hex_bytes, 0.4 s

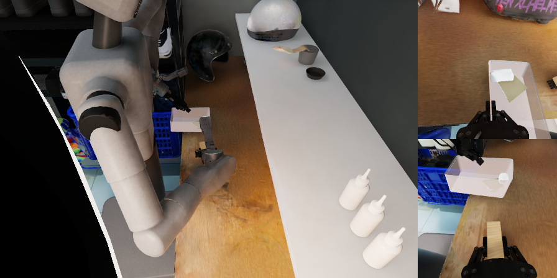R -19 830 794, -16 58 80, 98 0 19, 28. L -98 807 1036, 73 68 -9, 2 -15 -99, 3. Camera 873, 0 69 72, 100 0 0

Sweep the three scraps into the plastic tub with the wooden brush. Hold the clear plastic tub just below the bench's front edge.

802802803800800800FFF9697F19B08078037FAFFF
